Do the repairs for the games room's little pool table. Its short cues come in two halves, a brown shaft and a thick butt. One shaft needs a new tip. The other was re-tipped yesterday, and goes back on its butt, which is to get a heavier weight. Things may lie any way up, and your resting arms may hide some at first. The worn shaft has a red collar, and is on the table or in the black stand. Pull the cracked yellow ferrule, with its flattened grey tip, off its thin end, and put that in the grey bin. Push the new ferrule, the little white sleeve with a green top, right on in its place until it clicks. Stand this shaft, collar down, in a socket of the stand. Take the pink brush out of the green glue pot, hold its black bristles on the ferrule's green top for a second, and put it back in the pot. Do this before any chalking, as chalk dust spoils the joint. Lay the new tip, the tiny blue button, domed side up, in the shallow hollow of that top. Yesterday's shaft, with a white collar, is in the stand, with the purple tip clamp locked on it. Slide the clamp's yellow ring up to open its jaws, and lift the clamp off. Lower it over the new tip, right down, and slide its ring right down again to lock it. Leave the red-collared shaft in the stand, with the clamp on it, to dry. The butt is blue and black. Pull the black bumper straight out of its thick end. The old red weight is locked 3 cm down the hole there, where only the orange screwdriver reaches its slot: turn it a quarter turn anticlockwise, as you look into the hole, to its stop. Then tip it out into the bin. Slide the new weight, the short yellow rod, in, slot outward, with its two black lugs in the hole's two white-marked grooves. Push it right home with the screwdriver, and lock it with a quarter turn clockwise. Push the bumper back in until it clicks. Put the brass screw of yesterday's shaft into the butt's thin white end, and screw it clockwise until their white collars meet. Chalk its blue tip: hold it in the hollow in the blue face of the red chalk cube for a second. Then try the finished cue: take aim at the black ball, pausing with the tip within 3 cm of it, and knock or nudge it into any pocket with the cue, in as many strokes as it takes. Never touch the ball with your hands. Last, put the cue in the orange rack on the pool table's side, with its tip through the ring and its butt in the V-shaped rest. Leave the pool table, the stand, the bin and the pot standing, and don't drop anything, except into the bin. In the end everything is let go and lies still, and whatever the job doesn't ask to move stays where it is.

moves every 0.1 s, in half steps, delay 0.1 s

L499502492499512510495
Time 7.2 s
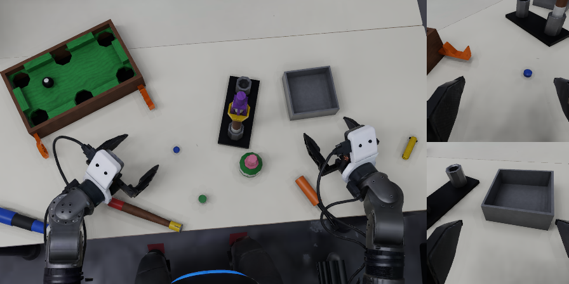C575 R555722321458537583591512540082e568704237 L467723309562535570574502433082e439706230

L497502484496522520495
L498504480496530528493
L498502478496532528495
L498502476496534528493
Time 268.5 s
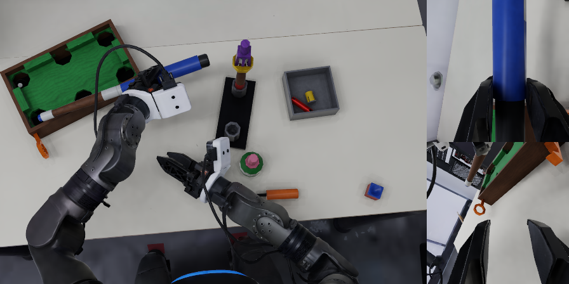C575 R478720306418515555541582540030e552710251 L478712344526557578531571437027e443686268

L497534514480480502490
L495530508482488494490
L492528503485492489490
L502526504485496485490
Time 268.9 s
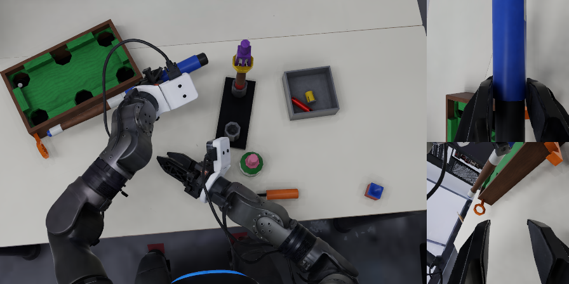C575 R478720306418515555541582540030e552710251 L477719345521568571540560431027e449686271

L499512506493498491490
L498510500495500494490
L496506498495502494490
L496508496495504492490
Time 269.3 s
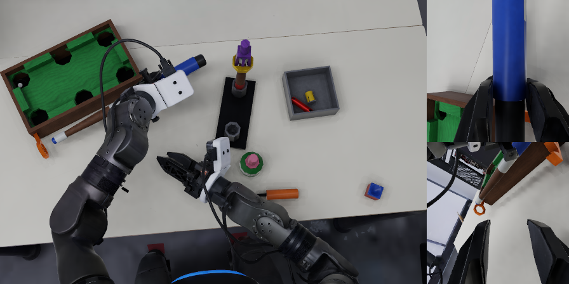C575 R478720306418515555541582540030e552710251 L477722344525570567545552428027e449686271

L492508495495502494490
L492510495495502494490
L494508496495504494490
L496506498496502496490
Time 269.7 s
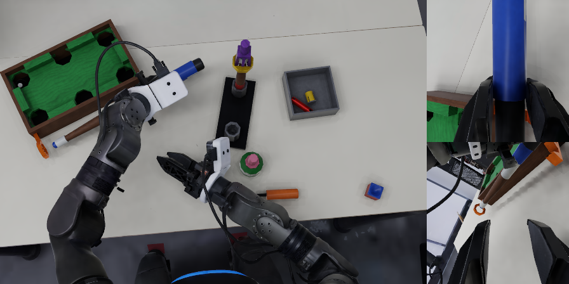C575 R478720306418515555541582540030e552710251 L475724343529572563548546425027e448687271

hold
hold
hold
hold
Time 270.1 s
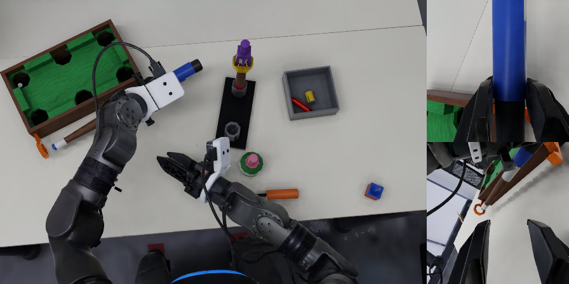C575 R478720306418515555541582540030e552710251 L475725343531572562549545425027e448687270

hold
hold
hold
hold
hold
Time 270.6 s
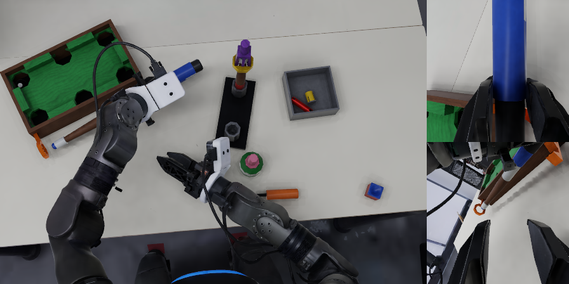C575 R478720306418515555541582540030e552710251 L475725343530572563548545425027e448687270

L496498498500502500490
L490498495500504500490
L487498493502506500490
L487500491502506500490
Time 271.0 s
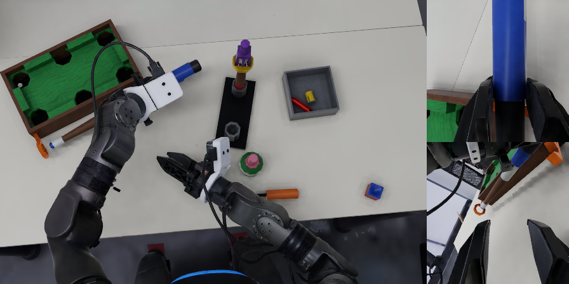C575 R478720306418515555541582540030e552710251 L474724342531572562547546424027e447687270

L491500493
L496498496
hold
hold
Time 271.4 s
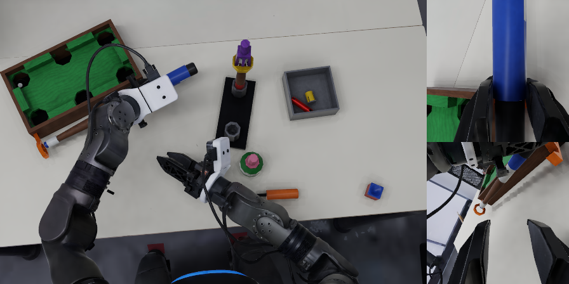C575 R478720306418515555541582540030e552710251 L472724342532571562545546424027e445687269

hold
hold
hold
hold
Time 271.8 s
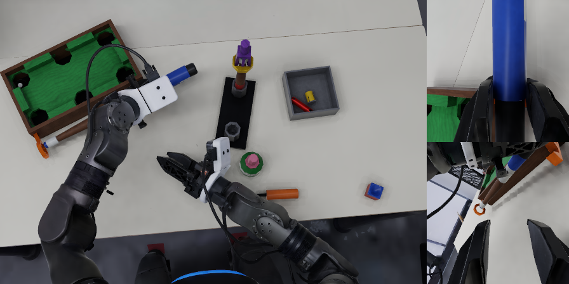C575 R478720306418515555541582540030e552710251 L472724341532571562545547424027e445687269

hold
L502500500
L502500502
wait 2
L496500498
L490500495
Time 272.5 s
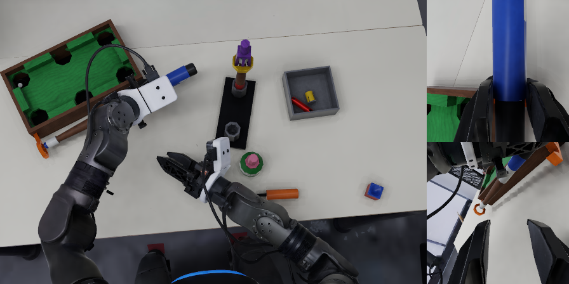C575 R478720306418515555541582540030e552710251 L472725341532572562545546424027e445687269

L487502491
L485502491
L479502490
L473504490
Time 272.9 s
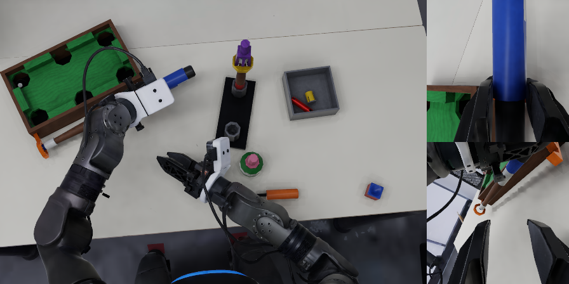C575 R478720306418515555541582540030e552710251 L471724340534571562545546423027e443687267

L461508487500496504490
L461508485
L473504484500500502490
L475502486
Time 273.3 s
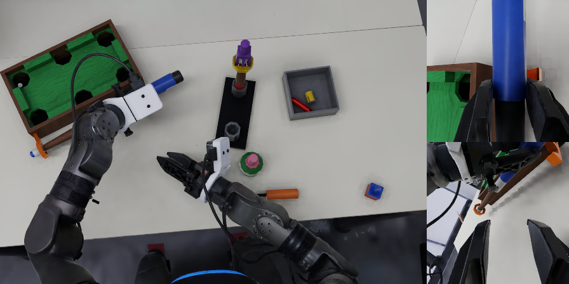C575 R478720306418515555541582540030e552710251 L464726337531572562545547424027e440688264

L483502490
L487506493500500502490
L489508493500500504490
L489512493497500506490
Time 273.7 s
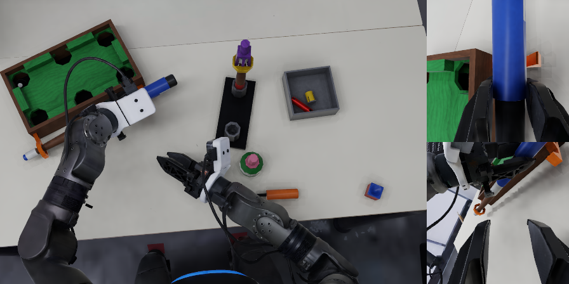C575 R478720306418515555541582540030e552710251 L462727336530572562545546424027e438688263

L492516495497500506490
L496518498495500508490
L496520500495500508490
L494520499495500510490
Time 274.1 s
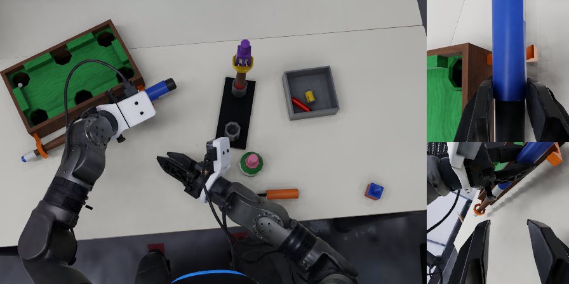C575 R478720306418515555541582540030e552710251 L462729335529574560543546422027e438688263

L494518499497500510490
L496512502497500506490
L496506502
L494504499
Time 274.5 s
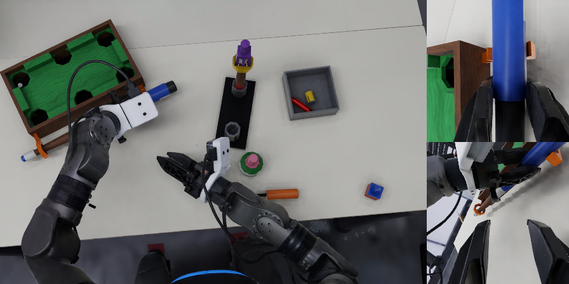C575 R478720306418515555541582540030e552710251 L461731335527576559542546422027e439688264

L496502500
L496502500
L496502500
L496502500
hold
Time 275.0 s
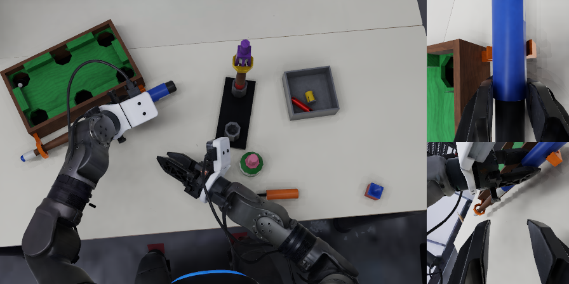C575 R478720306418515555541582540030e552710251 L461731335526576559542546422027e439688264

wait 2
L500502500500500502516
L500502500500500502516
L500502498500498500513
hold
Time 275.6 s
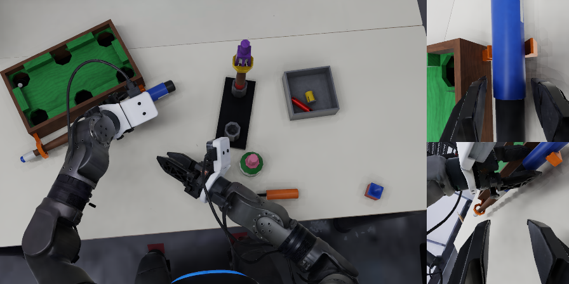C575 R478720306418515555541582540030e552710251 L461731335526577559541547422042e439688264

hold
hold
hold
L495486490
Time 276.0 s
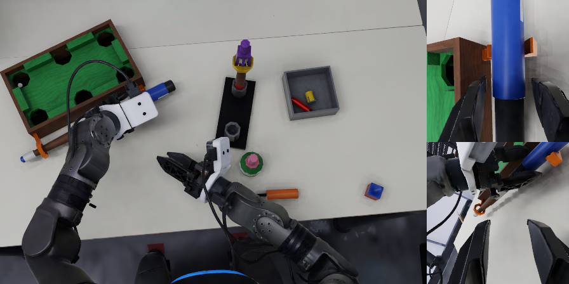C575 R478720306418515555541582540030e552710251 L461731335525576559541547422042e438688263

L492472477
L489462469
L495462467
L495460469
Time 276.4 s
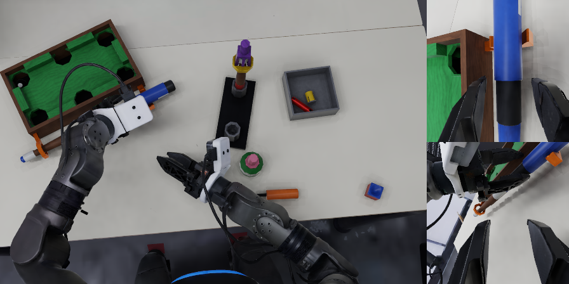C575 R478720306418515555541582540030e552710251 L458726331525576560542547422042e435686260

L493460469
L498474478
L501488488
L500498496
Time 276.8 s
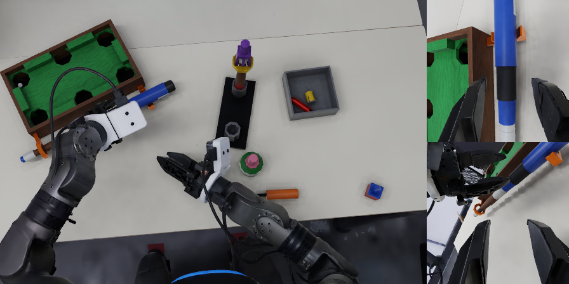C575 R478720306418515555541582540030e552710251 L458721327526576559541547422042e431684257

hold
L496500500
hold
hold
hold
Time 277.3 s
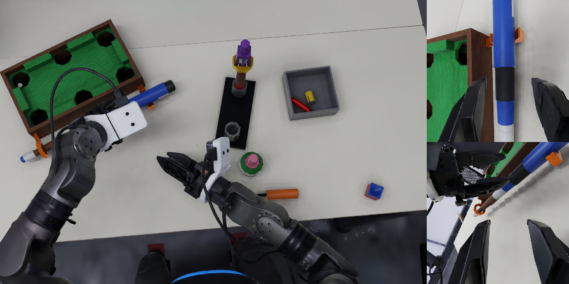C575 R478720306418515555541582540030e552710251 L458721327526576559542547422042e431684257

hold
hold
hold
hold
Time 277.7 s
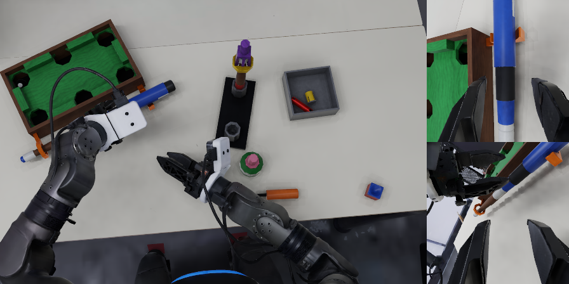C575 R478720306418515555541582540030e552710251 L458721327526576559542547422042e431684257

hold
hold
hold
hold
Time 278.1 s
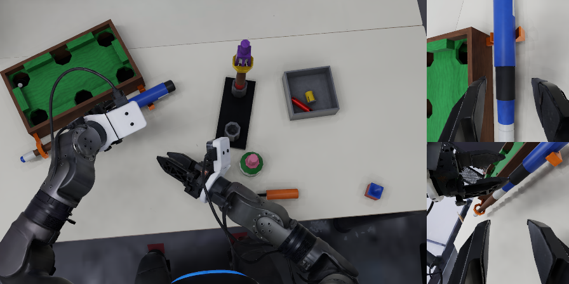C575 R478720306418515555541582540030e552710251 L457721327526576559542547422042e431684257

hold
hold
hold
hold
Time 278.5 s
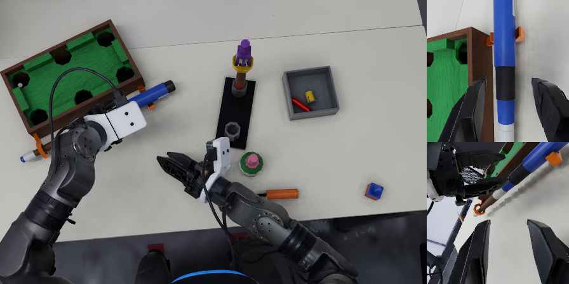C575 R478720306418515555541582540030e552710251 L457721327526576559542547422042e431684257

done
